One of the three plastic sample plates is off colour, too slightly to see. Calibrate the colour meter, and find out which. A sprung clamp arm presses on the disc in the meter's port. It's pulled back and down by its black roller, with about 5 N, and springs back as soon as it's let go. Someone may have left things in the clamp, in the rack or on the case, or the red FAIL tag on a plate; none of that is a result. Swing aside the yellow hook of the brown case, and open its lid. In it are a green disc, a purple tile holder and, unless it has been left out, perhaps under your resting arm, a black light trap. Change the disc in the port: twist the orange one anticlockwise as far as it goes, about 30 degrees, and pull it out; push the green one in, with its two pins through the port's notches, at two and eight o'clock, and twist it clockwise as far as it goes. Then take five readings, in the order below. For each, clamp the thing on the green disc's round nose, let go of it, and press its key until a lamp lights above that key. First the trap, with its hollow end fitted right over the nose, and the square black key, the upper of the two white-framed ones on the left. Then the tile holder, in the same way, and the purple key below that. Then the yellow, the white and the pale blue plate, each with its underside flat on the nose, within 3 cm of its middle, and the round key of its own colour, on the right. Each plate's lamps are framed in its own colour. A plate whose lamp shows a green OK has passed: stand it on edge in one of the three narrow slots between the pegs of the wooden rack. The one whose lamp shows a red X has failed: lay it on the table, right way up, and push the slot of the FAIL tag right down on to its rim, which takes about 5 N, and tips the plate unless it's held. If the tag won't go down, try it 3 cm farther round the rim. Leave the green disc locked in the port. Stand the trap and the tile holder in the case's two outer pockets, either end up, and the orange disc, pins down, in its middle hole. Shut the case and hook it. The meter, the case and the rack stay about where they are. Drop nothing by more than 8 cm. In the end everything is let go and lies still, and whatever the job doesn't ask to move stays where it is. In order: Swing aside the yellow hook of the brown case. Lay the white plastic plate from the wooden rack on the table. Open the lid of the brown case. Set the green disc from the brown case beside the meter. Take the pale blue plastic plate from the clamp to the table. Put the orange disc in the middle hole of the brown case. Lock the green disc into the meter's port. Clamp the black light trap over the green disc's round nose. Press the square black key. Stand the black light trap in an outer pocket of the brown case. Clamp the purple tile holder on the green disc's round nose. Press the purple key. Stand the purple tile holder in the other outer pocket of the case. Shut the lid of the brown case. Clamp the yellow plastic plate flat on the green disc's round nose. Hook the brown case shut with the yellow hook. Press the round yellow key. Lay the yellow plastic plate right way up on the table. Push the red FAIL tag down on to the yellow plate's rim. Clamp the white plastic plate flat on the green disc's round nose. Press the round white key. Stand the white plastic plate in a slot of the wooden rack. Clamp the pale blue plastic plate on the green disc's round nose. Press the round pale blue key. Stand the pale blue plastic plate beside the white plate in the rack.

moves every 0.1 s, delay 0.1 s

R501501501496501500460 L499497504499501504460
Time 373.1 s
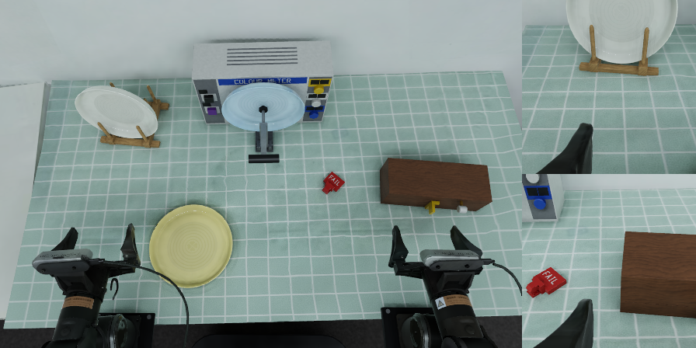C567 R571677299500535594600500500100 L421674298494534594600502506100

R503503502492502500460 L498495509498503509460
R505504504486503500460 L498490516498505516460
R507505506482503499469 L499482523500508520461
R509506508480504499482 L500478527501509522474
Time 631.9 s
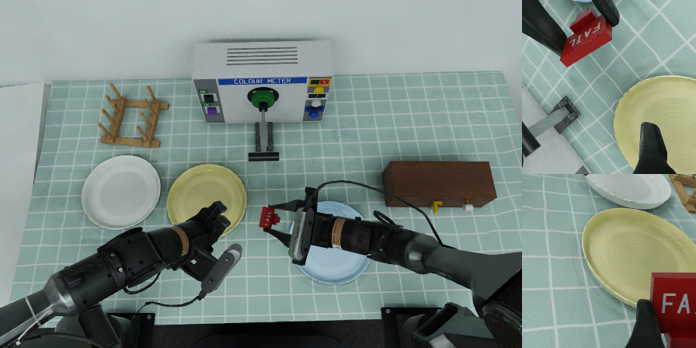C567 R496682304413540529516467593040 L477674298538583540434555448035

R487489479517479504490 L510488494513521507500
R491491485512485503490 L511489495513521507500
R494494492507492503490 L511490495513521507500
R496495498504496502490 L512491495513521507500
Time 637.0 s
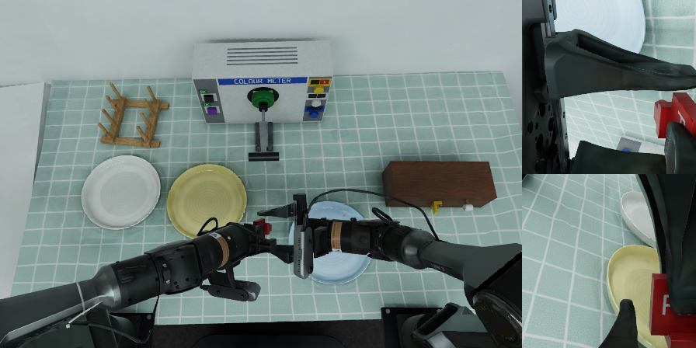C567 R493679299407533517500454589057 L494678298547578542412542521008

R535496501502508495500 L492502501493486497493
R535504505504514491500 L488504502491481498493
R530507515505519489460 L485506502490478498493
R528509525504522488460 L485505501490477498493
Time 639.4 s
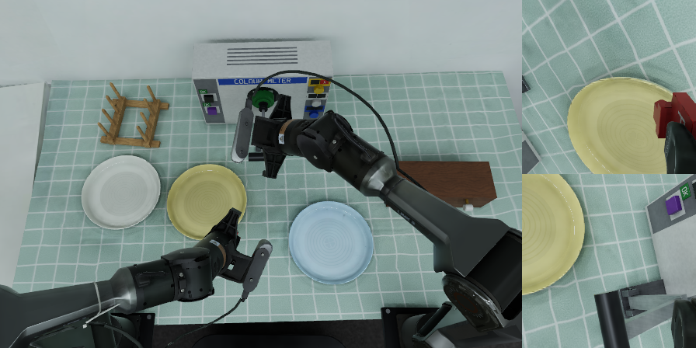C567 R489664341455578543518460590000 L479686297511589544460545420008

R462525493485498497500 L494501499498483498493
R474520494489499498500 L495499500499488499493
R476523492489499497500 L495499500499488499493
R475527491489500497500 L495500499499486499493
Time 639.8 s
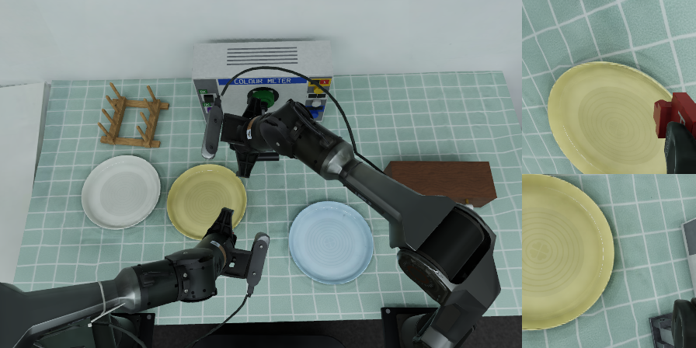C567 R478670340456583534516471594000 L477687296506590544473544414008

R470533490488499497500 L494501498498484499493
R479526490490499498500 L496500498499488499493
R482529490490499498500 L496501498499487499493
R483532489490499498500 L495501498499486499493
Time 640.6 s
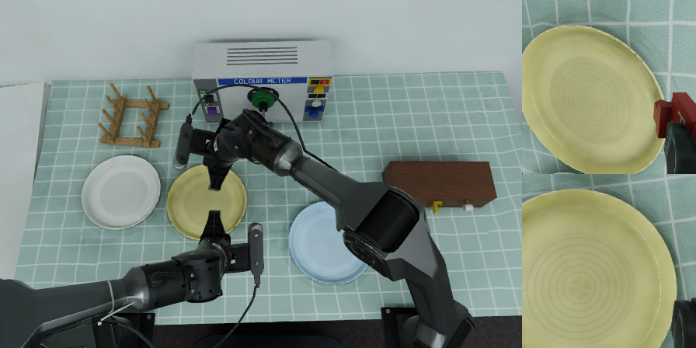C567 R465689336460590518514487598000 L474690295498591541500541409008

R488541489489499498500 L494501497498483499493
R492532490492499498500 L495500497499487500493
R493533490492498498500 L494503498499486500493
R491535491493498499500 L493506499499484499493
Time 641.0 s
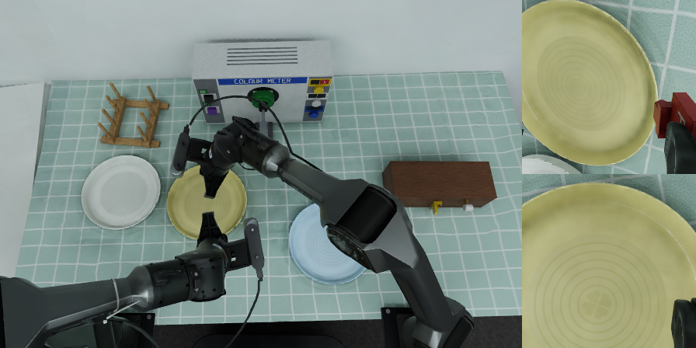C567 R462701335461592510515495599000 L472691294493592539514540409008

R492529492494498499500 L495505499499486499493
R492525494496498500500 L494511503500490500493
R491520497 L494518507500494501493
R492513498 L494516506500496501493
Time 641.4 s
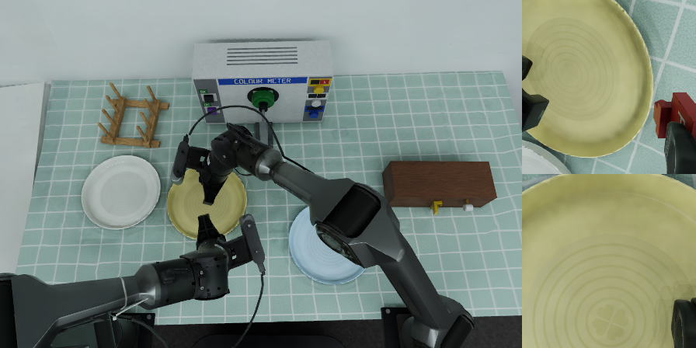C567 R460710333462592506514500599000 L470694294488592537525539411008

R494514497 L497509505
R496516495 L499502503
R497513496 L499500502
R500514493 L498500502
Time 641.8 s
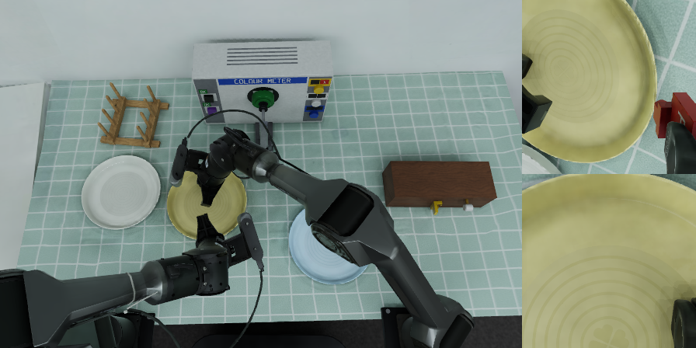C567 R459712334461592507514499599000 L470697295488592536526538411008

R504516491 L498500502
R506518490498499498500 L499500502
R506518490497499497500 L498500502
R507520489497499497500 L498500502
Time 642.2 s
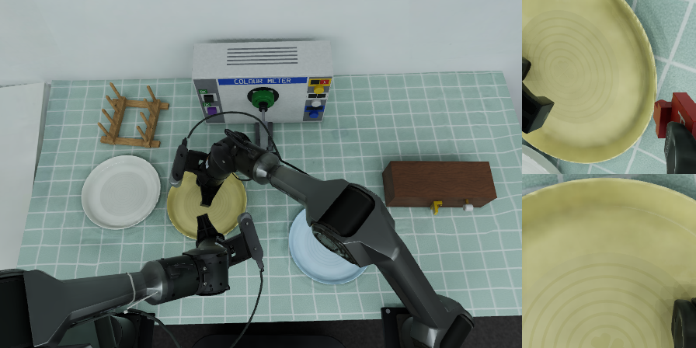C567 R458712334459591508515498599000 L470697295488592536526538411008

R509523488497498496500 L498500502
R510525487496498496500 L498500501
R510527486496498496500 L498500501
R510527486495498495500 L498500501
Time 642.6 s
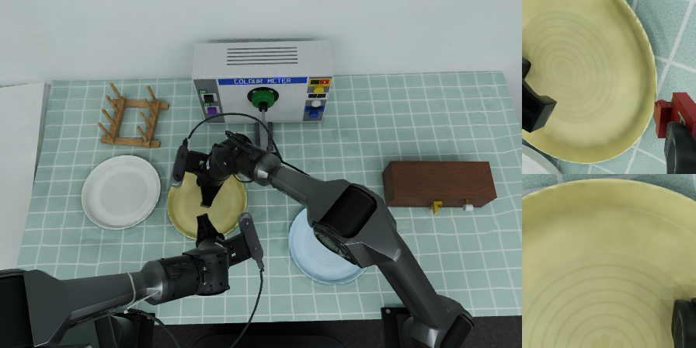C567 R458712334457590510515496599000 L470697295488592536526538411008

R510527486495498495500 L498499502
R511526486495498494500 L498499502
R511527486495498494500 L498500501
R511527486494498494500
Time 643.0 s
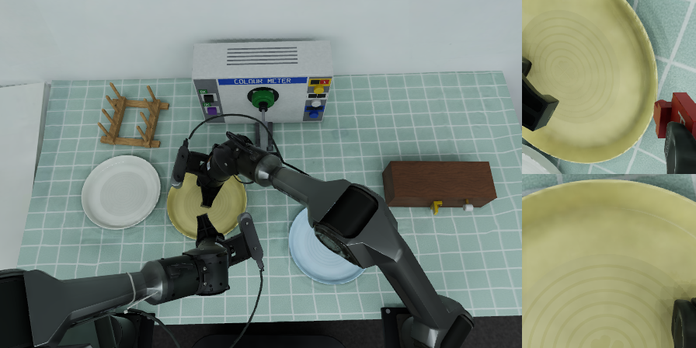C567 R458712334457590510515496599000 L470697295488592537526539412008

R511526486494498494500 L498500501
R511526486494498494500 L498500501
R511527486494498494500 L498500501
R511526486494498494500
R511526486494498494500
R511526486494498494500
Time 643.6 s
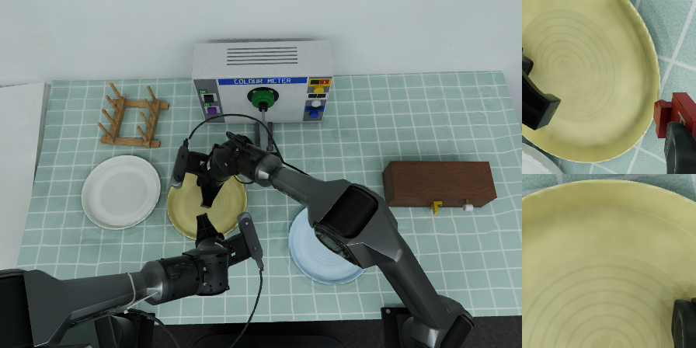C567 R458712334457590510515496599000 L470697295488592537527539412008

R511526486494498494500
R511527486494498494500 L501501503
R511527486494498494500 L502502505500500501493
R511527486494498494500 L503501505
R511526486494498494500 L504501506500500501493
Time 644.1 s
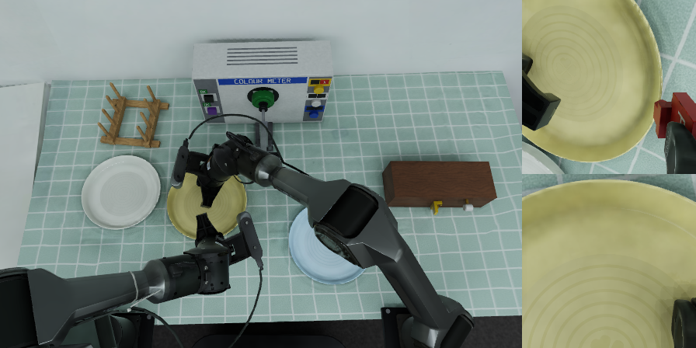C567 R458712334457590510515496599000 L469698296486592537526539412008

R511527486494498494500 L506501508
R511527486494498494500 L506502508
R511526486494498494500 L505503507
R511526486494498494500 L505502505
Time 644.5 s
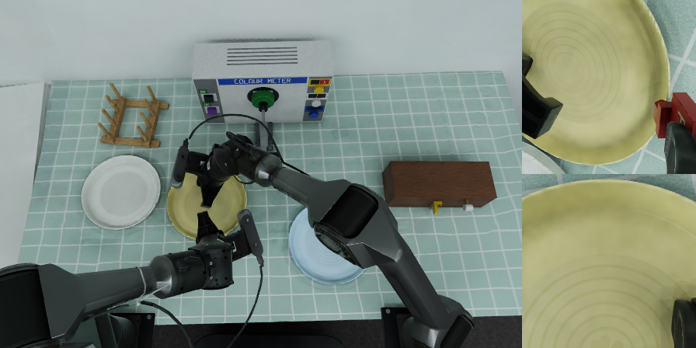C567 R458712334457590510515496599000 L469700297484592536527539412008

R511527486494498494500 L505503504
R511527486494498494500 L504505504
R511526486494498494500 L502506504
R511526486494498494500 L501507504
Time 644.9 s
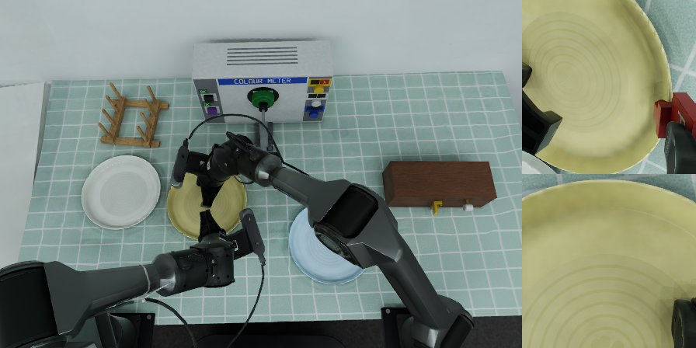C567 R458712334457589510515496599000 L470701298485592536526539412008

R511527486494498494500 L500507504
R511527486494498494500 L499509505
R511526486494498494500 L499509505
R511527486494499494500 L499509504
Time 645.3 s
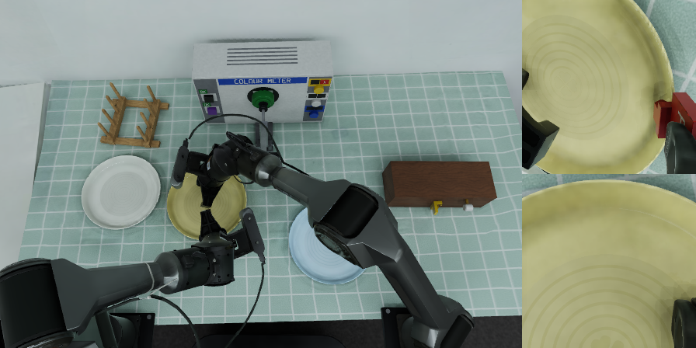C567 R458712334456589511515495599000 L470703299486592537526540412008

R511527485494499494500 L499508503
R512527485494498493500 L500500500
R512527485493498493500 L500500500500500500493
R512527484493498493500
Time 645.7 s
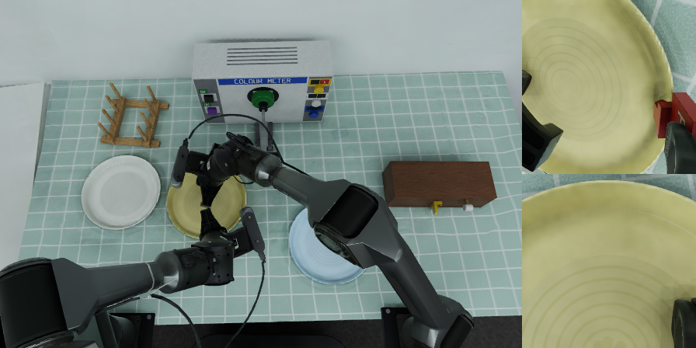C567 R458712335456589511515495599000 L470703300486592538527540412008

R512526485494498493500
R511526485494498494500 L500501500500500500521
R511526485494498494500 L500501500500500500521
R512527485493498493500 L500501500500500500514
R512527484493498493500
R512526484493498493500
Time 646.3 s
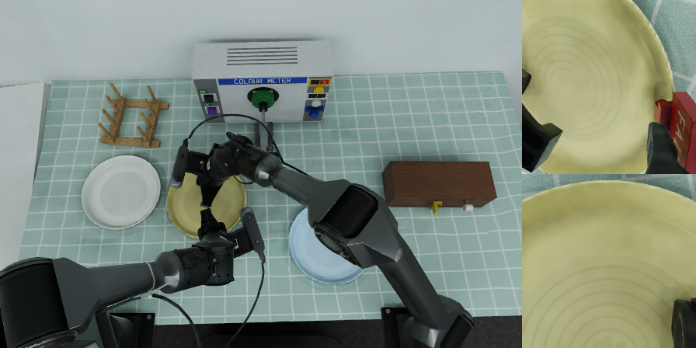C567 R458712335456589511515495599000 L470703300486592538527540413027

R511526485494498494500
R511526485494499494500 L501487494500498499500
R512526485494498493500 L501475488500497498500
R512527484493498493500 L496474484499490494500
R512527484493498493500 L491478482498484491500
R512526485494498493500 L486486485498479489500
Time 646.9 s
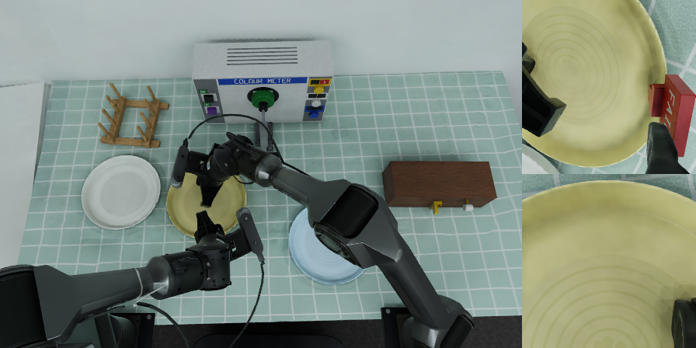C567 R458712335456589511515495599000 L469697296488592537536538415027

R511526485494498493500 L482491487497478489500
R511526485494498493500 L479495492497477490500
R511526485494498493500 L478496496496477490500
R511526485494498494500 L478497500497476490500
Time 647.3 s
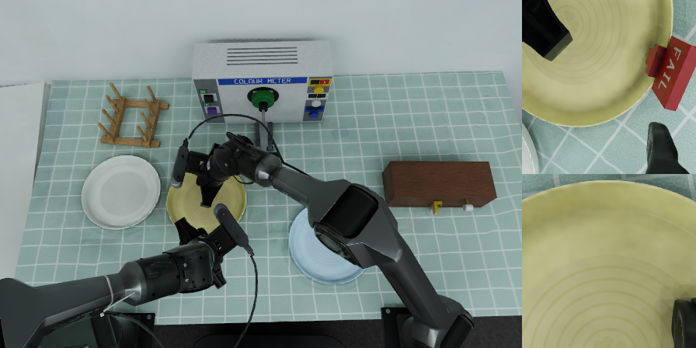C567 R458712335456589511515495599000 L463695294490594532560531426027

R511526485494498494500 L479498502497477490500
R511526485494498494500 L479498504497477490500
R512527484493498493500 L480498506498477489500
R512527484493498493500 L481499507498477489500
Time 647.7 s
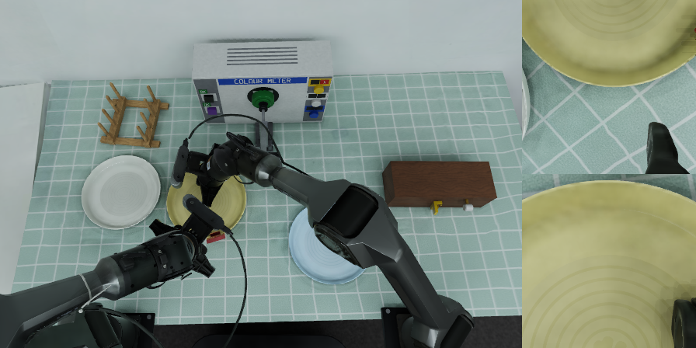C567 R458712335456589511515495599000 L455695295490596526580523444027

R512527484493498493500 L481499507499477489500
R512526485494498493500 L482499507499478489500
R512526485494498493500 L482499507500478489500
R511526485494498494500 L482499507500478489500
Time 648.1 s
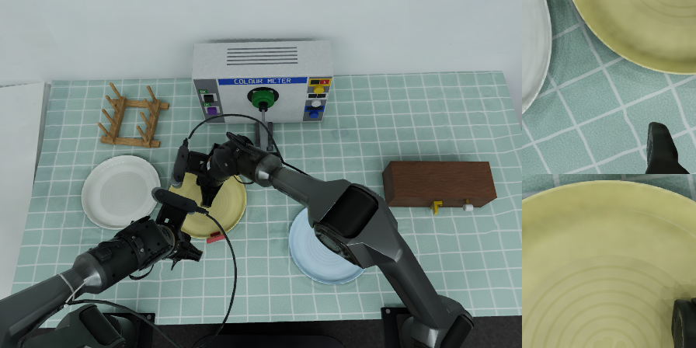C567 R458712335456589511515495599000 L447696298494597523594514468027

R511526485494498494500 L483499506501478489500
R512527485493498493500 L484498505501478489500
R512527484493498493500 L485498505501479489500
R513512485493498493500 L486499504501479489500
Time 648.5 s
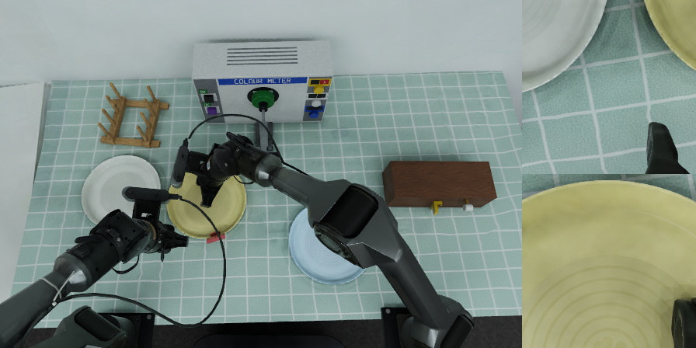C567 R458712335456589511515495599000 L440696299498598521600504494027

R513496487494498494500 L486499503502479490500
R513497487494498493500 L492498502502486493500
R511484491495499495500 L494497502502488494500
R508469496497499497500 L494497503502488493500
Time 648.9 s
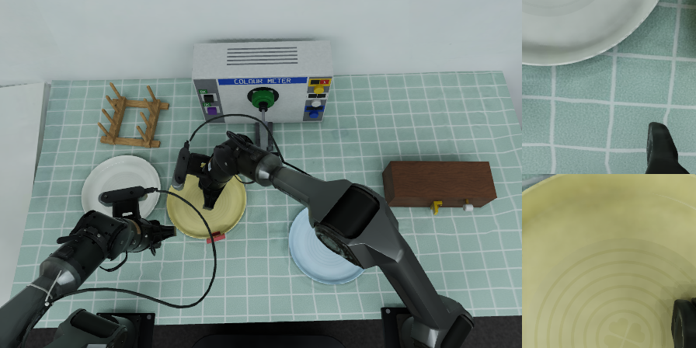C567 R460712332461592506513500599000 L436697299501598521599496513027

R505457499 L493498503502486493500
R503462500 L496498502502490494500
R511464499502499498500 L495497502502490495500
R520465497505499497500 L493497502502489494500
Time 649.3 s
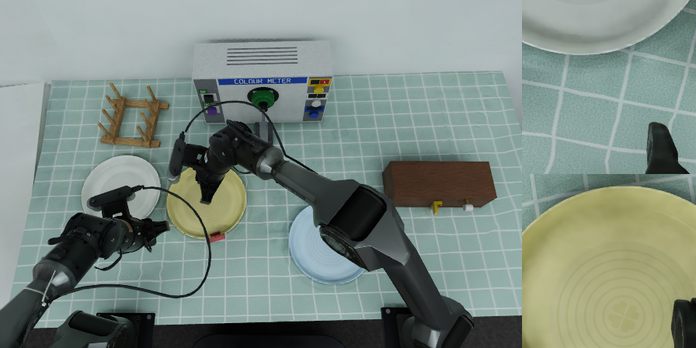C567 R460700332461592506513499599000 L433697299503598522596491527027

R525462497507499496500 L492497503502487494500
R520472497505499497500 L495497503502491495500
R522474494505499497540 L495497503502491495500
R526473492506499497540 L493497503503489495500
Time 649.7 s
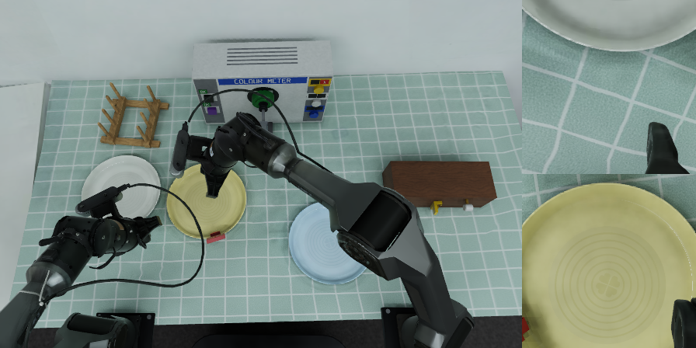C567 R466689332462592513512491599012 L430697300504597522591487540027

R529469491508499497528 L491497503503487494500
R522474494507499498508 L494497503503490495500
R522474495509499499500 L494497503503490495500
R524473494510498499500 L492497504503489495500
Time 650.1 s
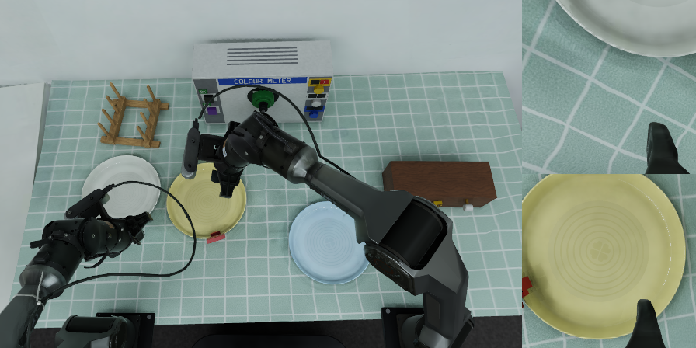C567 R474679331464591521511482598039 L427698300506597524583482552027

R528469494512498499500 L490497504503487495500
R520475496509498500500 L494496504503491496500
R526485500511498498500 L492497503503490496500
R534493502514497496500 L490497503503487495500
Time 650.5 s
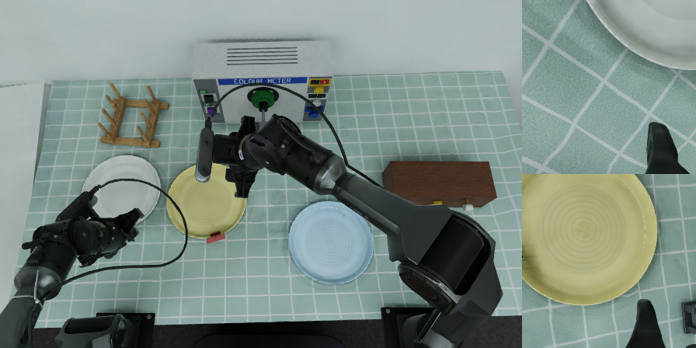C567 R481670330463588531509470595039 L424698300507597525575478563027

R537497504514497495500 L489497504503487495500
R540499504513498495500 L489497504503487495500
R543502503511499495500 L489497504504487495500
R546504501510499494500 L489497503503487495500
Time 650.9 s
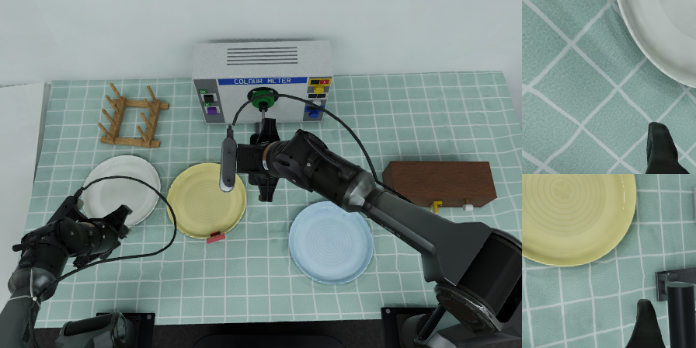C567 R494670331467584543505457590039 L420698300507596528561474574027

R535504500508499495500 L493497503503491496500
R535501499508499496500 L493498503503491496500
R538498497509499496500 L491498503503489496500
R544497496510499495500 L489499503503487496500
